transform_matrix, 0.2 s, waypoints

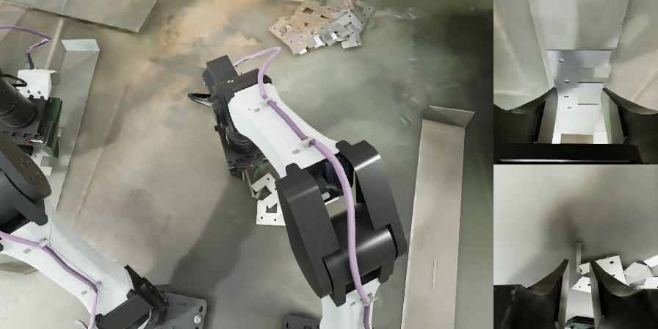R 287 41 26, 1 1 -100, 44 -90 0, 22. L 257 459 44, 3 3 -100, 8 -100 -3, 48. Camera 67 4 696, 33 6 -94, 17 -99 0
right matrix: 0.899 0.439 0.013 0.287 0.439 -0.899 0.012 0.041 0.017 -0.005 -1.000 0.026; gripper: 0.022
left matrix: 0.996 0.079 0.028 0.257 0.078 -0.996 0.031 0.459 0.031 -0.028 -0.999 0.044; gripper: 0.048

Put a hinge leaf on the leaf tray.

right matrix: 0.899 0.439 0.004 0.291 0.438 -0.899 0.010 0.043 0.008 -0.007 -1.000 0.019
left matrix: 0.997 0.079 0.000 0.260 0.079 -0.997 -0.001 0.464 0.000 0.001 -1.000 0.022; gripper: 0.037
